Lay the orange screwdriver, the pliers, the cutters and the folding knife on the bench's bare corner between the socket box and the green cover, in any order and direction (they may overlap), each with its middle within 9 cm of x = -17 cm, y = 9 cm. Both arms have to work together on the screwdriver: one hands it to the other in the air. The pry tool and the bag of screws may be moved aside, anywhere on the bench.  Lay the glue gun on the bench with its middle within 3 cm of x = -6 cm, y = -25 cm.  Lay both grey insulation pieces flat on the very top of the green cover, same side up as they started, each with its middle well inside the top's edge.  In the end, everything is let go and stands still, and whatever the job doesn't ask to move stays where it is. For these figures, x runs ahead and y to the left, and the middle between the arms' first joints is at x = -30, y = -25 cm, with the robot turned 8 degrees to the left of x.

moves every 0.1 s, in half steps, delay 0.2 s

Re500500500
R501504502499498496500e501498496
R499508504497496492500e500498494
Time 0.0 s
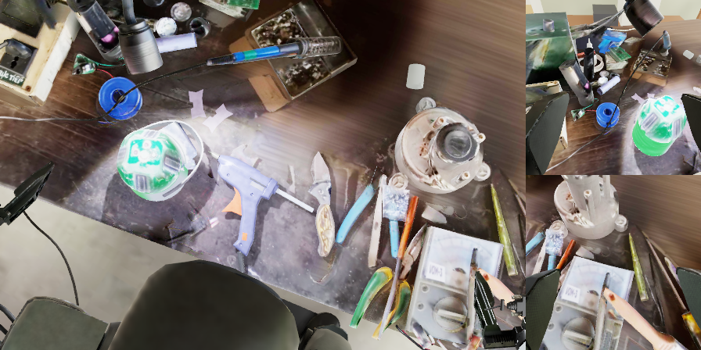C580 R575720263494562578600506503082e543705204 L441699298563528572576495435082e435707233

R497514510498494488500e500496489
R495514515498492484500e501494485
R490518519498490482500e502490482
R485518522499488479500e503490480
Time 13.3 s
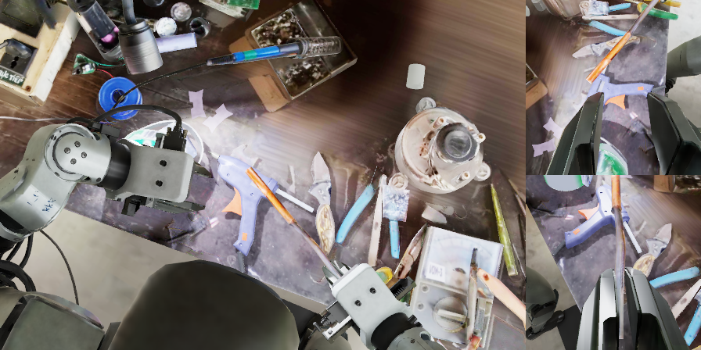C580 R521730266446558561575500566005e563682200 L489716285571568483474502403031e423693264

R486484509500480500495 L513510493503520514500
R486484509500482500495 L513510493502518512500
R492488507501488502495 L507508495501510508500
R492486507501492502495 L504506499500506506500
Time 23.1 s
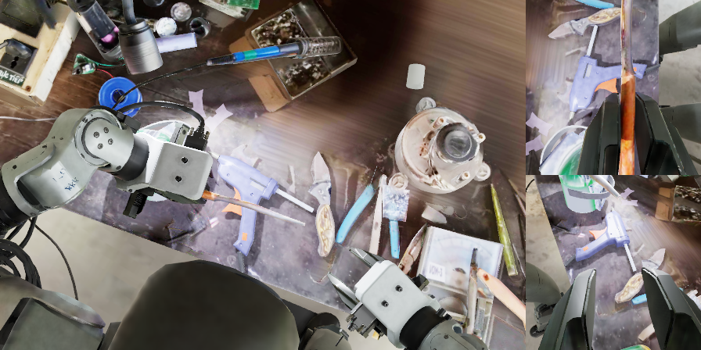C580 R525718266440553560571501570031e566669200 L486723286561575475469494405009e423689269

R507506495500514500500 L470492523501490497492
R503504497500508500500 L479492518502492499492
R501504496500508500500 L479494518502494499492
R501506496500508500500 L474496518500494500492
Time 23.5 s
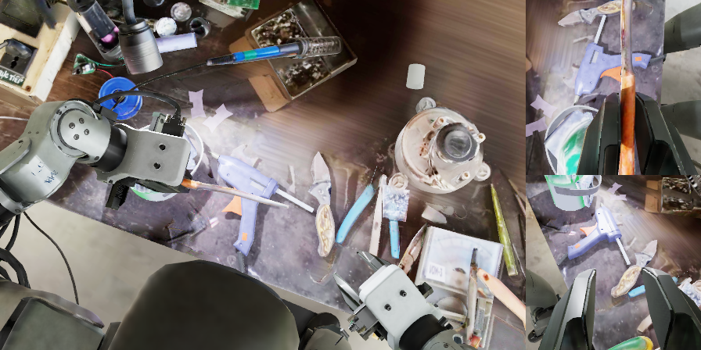C580 R527719266446554564577501564031e566668199 L481722289563575478474494404009e421688266

R500510494498512501500 L467496520500494500492
R501510496497512499500 L467494520500494500492
R500512494497512499500e500498500 L469494521502494499492
R501514491496512499500 L469494521502494499492
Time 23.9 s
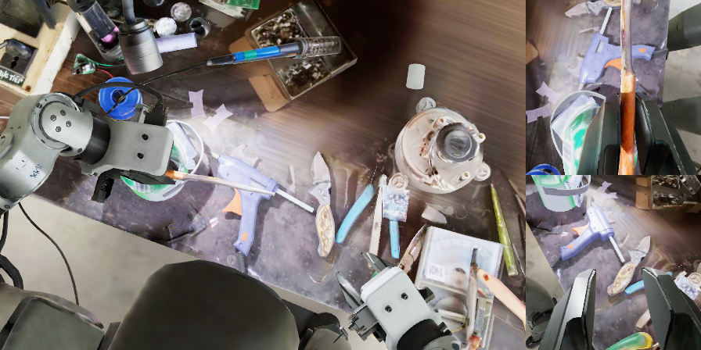C580 R528719266451554568581501558031e565668198 L477722292564574480477493403009e419687264

R497510492496508501500 L474496518
R497508492498508501500 L474496516501494502492
R497512492496510501500 L469496515501492502492
R497514491496512499500 L465496516501492502492e488478491
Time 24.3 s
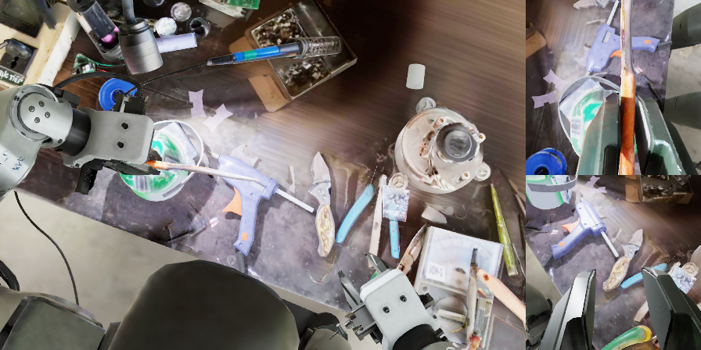C580 R529721266456555571585500552031e565669197 L473722294565574481480493402009e418685263

R497514491496512499500 L464496517502492499492e488476491
R499514490496510499500 L466494518502492499492
R499516492496510499500 L469494520503492497492
R497512492496508499500 L476494515502494499492
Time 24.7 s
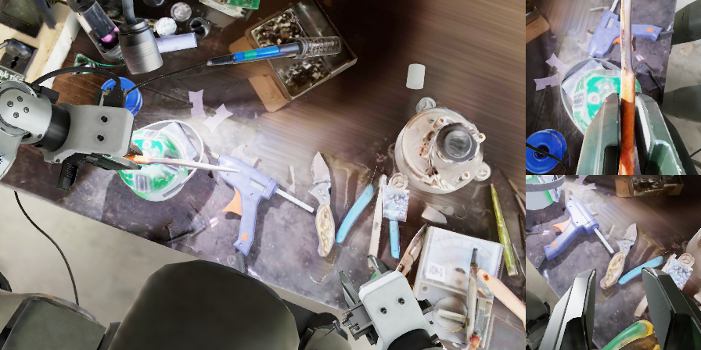C580 R530723265463556574590501544031e564670196 L467722296565574483484492402009e417683262

R495512491496508501500 L472496512502492499492
R495512491498508501500 L470498511502492499492
R497514491496510501500 L466496512502490499492e490478491
R497514491496512499500 L464496513502490499492e491476493
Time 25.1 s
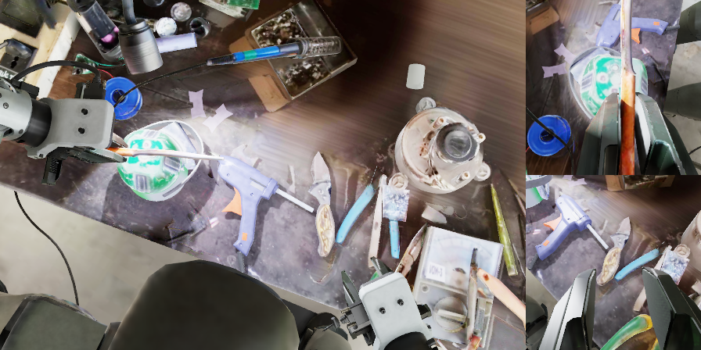C580 R531724265468557576593501538031e563672196 L463721298567573486488492401009e416682260

R497514491496512499500 L465494515502488499492
R496514489496512501500 L467494516503488497492
R494512489496506501500e500502500 L474496511504492499492
R495510491496506501500e501504502 L473496507501492497492
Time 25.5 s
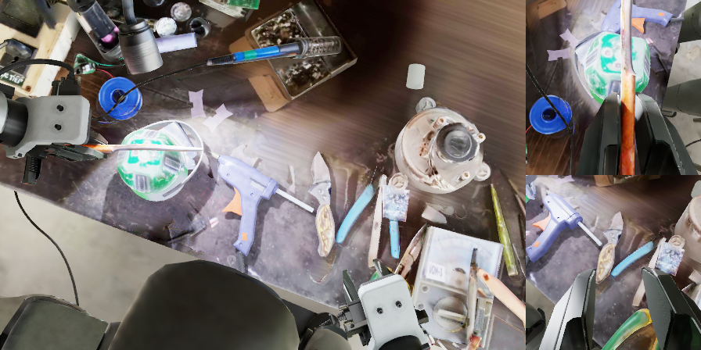C580 R532726265476558578596501529031e563674195 L457722299567573490494492400009e415680258

R495510491496510501500 L468498507502490499492e493482492
R497514491496514501500 L463498509502486499492e492480490
R496514489496512501500 L464496511504488499492
R496514489496510501500 L467494514505486496492
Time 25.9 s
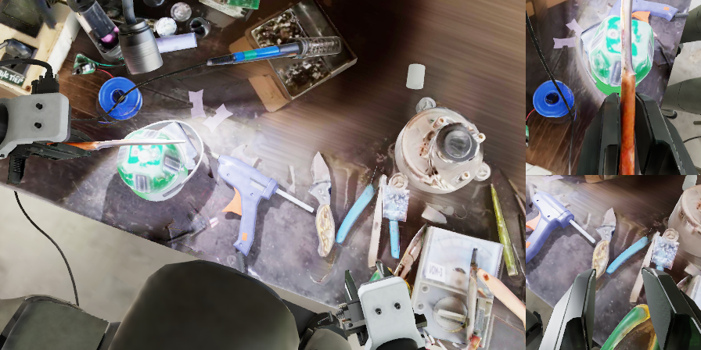C580 R533728265482559579597500523031e562676194 L452722299568573493499491400009e414679257

R496512489496510501500 L464496511504486499492
R495510491496508501500 L472496506502490499492
R495512491496508501500 L472496506502490499492
R494512489496510501500 L468500505502490499492e496482495
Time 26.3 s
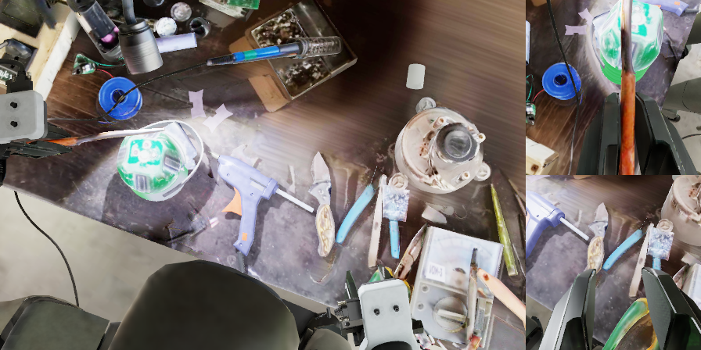C580 R534729264487559579599500516031e561678193 L447722301570572499505493400009e413678255

R494514489496512501500 L463500504502486499492e495480493
R496514489496512499500 L463500504502486499492
R496514489496512501500e496510499 L464500506504486499492
R496512489496510501500e496508501 L464498506504486499492
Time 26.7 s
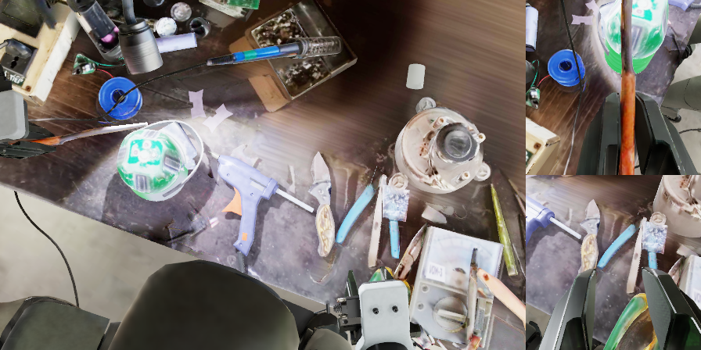C580 R534731264494560580600500508031e559680193 L442722301570571502510493401009e413677254

R496512489497512503500 L463502503503486501492
R496514489497514503500 L463506503501486502492
R496514489497514503500 L463508503501486504492e497490499
R496514489496512501500 L460510501501486504492e497488499
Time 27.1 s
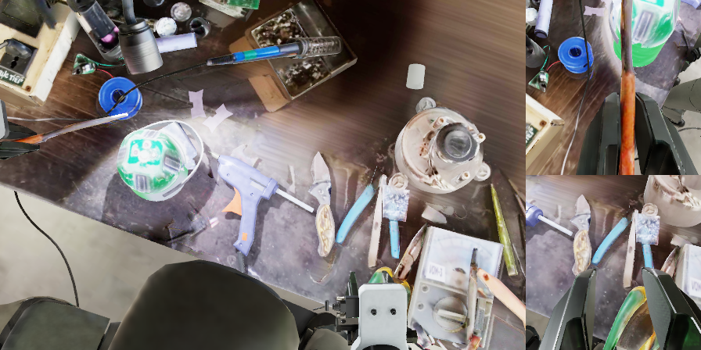C580 R535732263501561580600500498031e558683192 L436723302570571510519495402009e413677252

R498512488497512499500 L462510501501486502492
R496512489497510499500 L465508504501486502492
R496512489498512501500 L470516500500488506492
R496512489496512501500 L472522499499488509492
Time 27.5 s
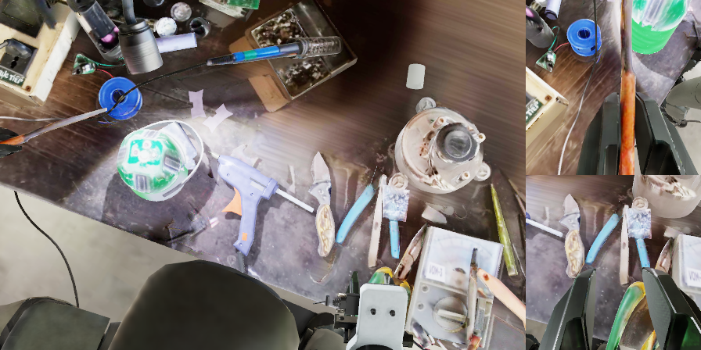C580 R536734263509561579599500489031e555686191 L430724302568571515526496404009e413677252

R496514489496512501500 L472528499500490511492
R496514489498512501500 L471530497498488511492
R495514487498514501500 L471532495498488511492
R496510489498510501500e493508498 L473528495497490510492
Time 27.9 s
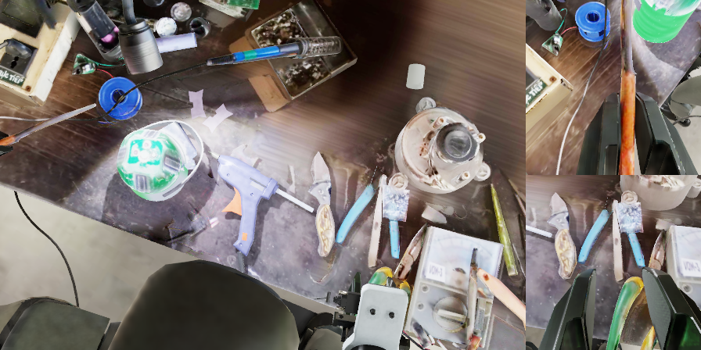C580 R537736262516562577598500479031e553688191 L427728302565574519532497405009e413678252

R497510491499510503500e496506499 L480530497497492510492
R494512489499510503500 L485532495496494512492
R494514489499512504500 L489536493495496515492
R494514489499512503500 L489536493495496515492
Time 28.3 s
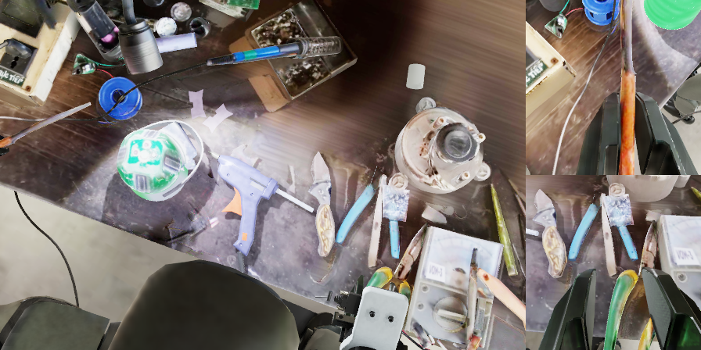C580 R539737261523562575596499471031e551690190 L425733302561577522536498407009e413680252

R495512491498510501500 L492534494496498512492
R492512490498510501500 L492532494496496512492
R492510490499508503500 L491530493496496512492
R493514492501506502500 L491528493497496510492
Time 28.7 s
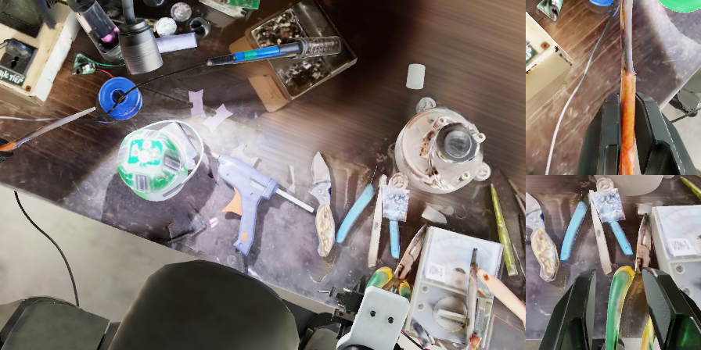C580 R539739260529562573593500463031e549692190 L425739302555581521537499407009e414681252

R494516494501504502500 L494524494498498507492
R492518494498504501500 L492522494498498505492
R490516495 L489520493498498505492
R490514495499502503500 L487520494496498506492
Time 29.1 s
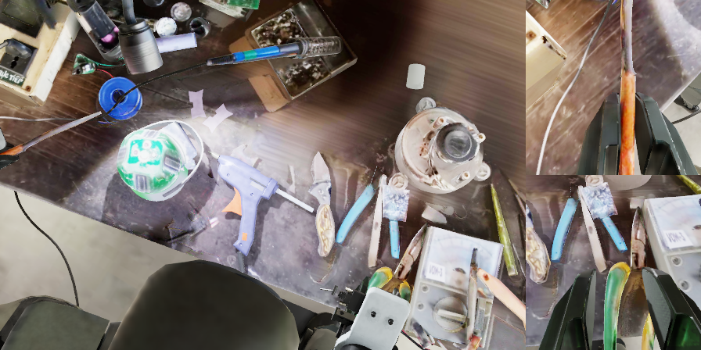C580 R540741260533562572591500458031e547694190 L425742302553582521538499408009e414683252

R490514495 L487516494498498507492
R489510498501500502500 L489516493498498507492
R489510498501500502500 L489514493498498505492
R489510498 L490514495
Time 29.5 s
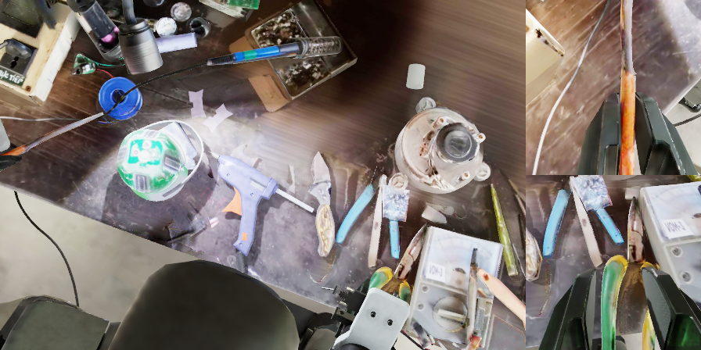C580 R541744259535563569589499455031e545695190 L425745302551583521539499408009e415685253

R489510498501500502500 L490514495
R489510498 L489514493498500505492
R487510498501500502500 L489514493498500507492
R486510496501500502500 L489514493498500507492
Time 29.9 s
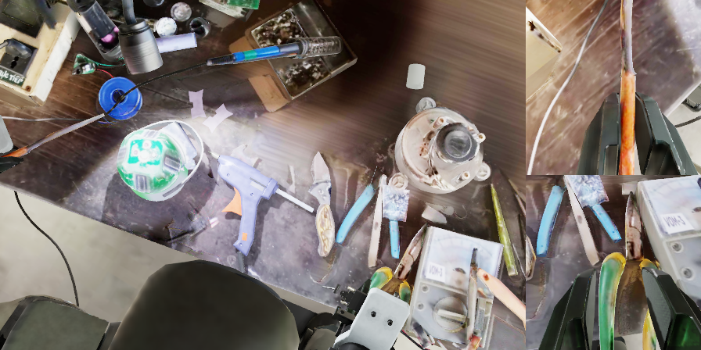C580 R541746259537563569588500453031e544696190 L425747302551583521539499408009e415686254

R486510496 L491514493498498505492
R489508498500500500500 L490514495498498505492
R487508498 L490514495498498505492
R487508498501500502500 L489512493
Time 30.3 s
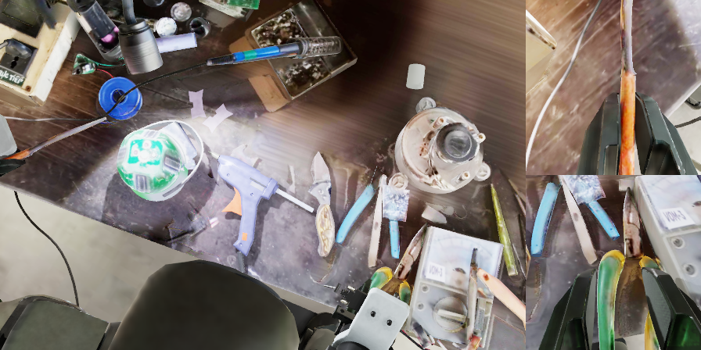C580 R542748259539562568587499451031e543697190 L425749302550584520539499408009e416687254

R486506496 L489508493
R485502499 L490504495
R485500499 L490502495
R485500499 L492502494
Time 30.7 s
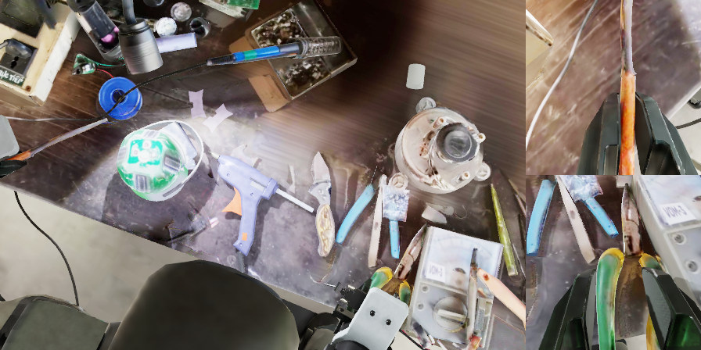C580 R542748259540562568586499450031e542698191 L425750302549585520539499408009e416688254

R484500497 L492502494
R484500497 L490502495
R485500499 L490502495
R485500499 L490502495
R485500499 L490502495
R485500499 L492502494
R485500499 L492500496
R485500499 L492500496
R485500499 L493500498
R487500500 L493500498
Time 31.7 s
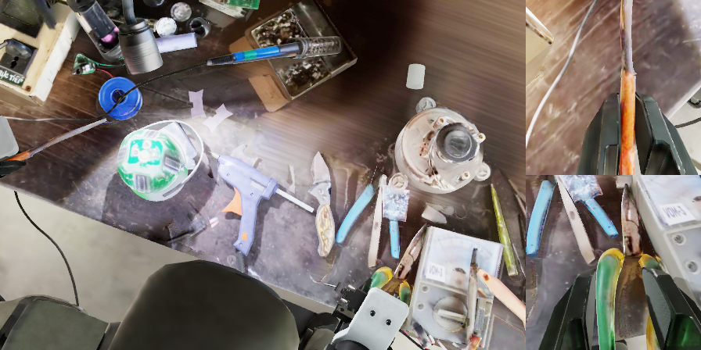C580 R542748259540562568586500450031e542698191 L425750301549585520539499408009e416688254

R489500500 L493500498
R489500500 L493500498
R489500500 L493500498
R489500500 L493500498
R489500500 L493500498
R491498499 L493500498
R496498499 L496500499
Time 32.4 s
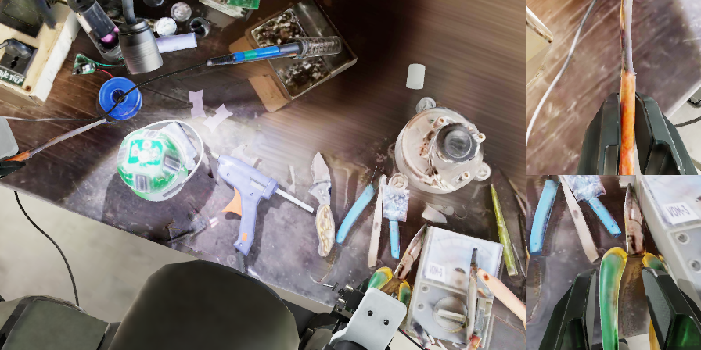C580 R541748259539562568587500450031e542698191 L424751301549585520540499408009e416688254

R496498499 L496500499
L496500499
L496500499
hold
R497504499 L497502499
R497508497
R499512496 L497504499
R499512496 L499506498
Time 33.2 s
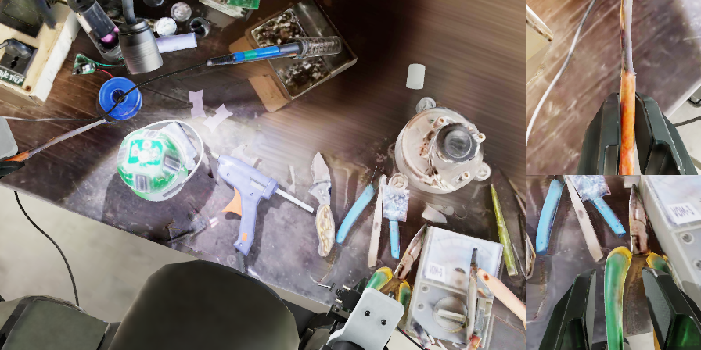C580 R540749259538562569587500451031e542698191 L424751301548585520540499408009e416688254

R499514496 L499508498
R499510498 L502506499
R501510497 L501506497
R500510500 L501506497
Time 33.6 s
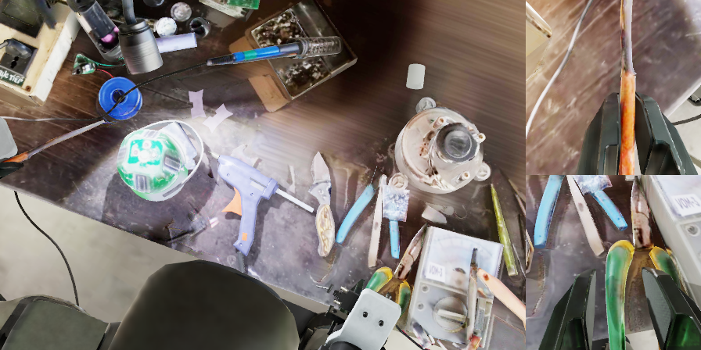C580 R540750259538562569587500451031e541698191 L424751301548585520540500408009e417688254

R500512500 L502508499
R500510500 L502508499
R502510499 L501508497
R500512500 L501506496
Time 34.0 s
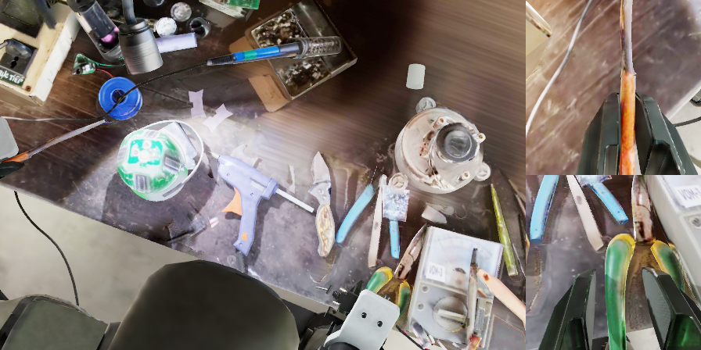C580 R540752259538562568587500451031e540699191 L424752301548585520540500408009e417689255

R500512500 L501506496
R500510500 L501506497
R502510499 L501508497
R500510500 L501508497
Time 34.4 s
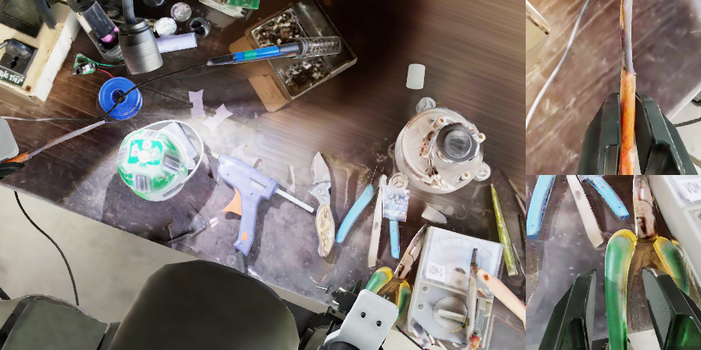C580 R540754259538562568587500451031e540700192 L423753301548586521540500408009e417689255

R500510500 L503508497
R499512498 L503506497
R501514496 L503506497
R500500500500500500500 L500500500
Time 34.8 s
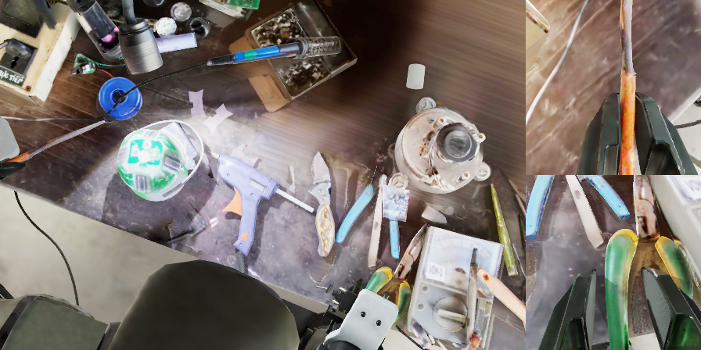C580 R540754259539561569587501451031e539700192 L423754301548586521540500408009e418690255

R500500500
hold
hold
hold
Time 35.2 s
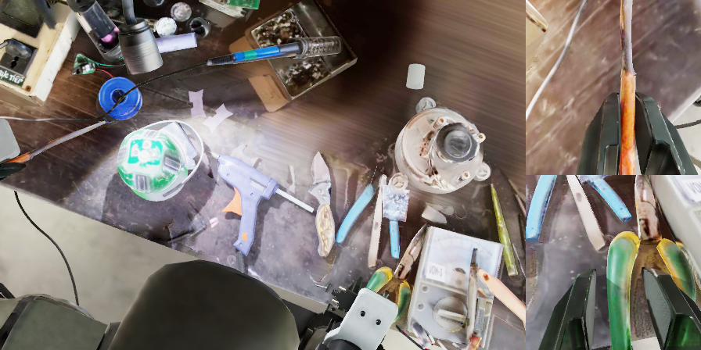C580 R540754260539560570587501451031e539700192 L423754301548586520540499408009e418690256

R502502499500500500469 L501500502500500500514
R502502499500500500469 L500500500500500500510
R500502500500500500480 L500500500500500500507
R500502500501500502480
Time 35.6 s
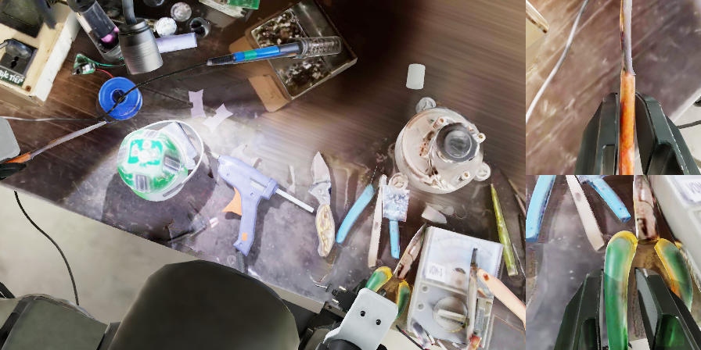C580 R540754260539560570587501451021e539700192 L423754302548585520540500408019e418690256

R500502500501500502480
hold
hold
hold
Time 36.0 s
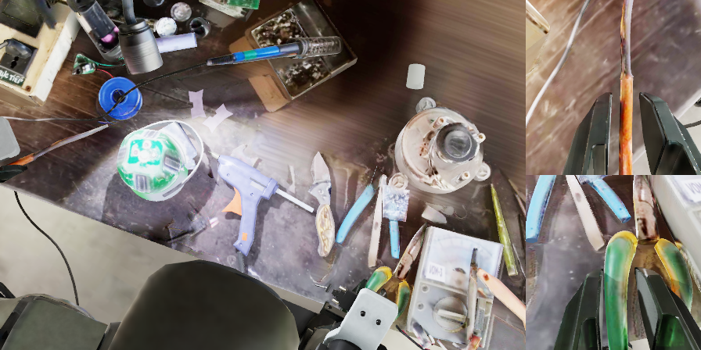C580 R540754260539560570587501451021e539700192 L423754302548585520540500408019e418690256

hold
hold
R500474500501498497490 L502482499502500499500
R500446500 L503462501501500497500
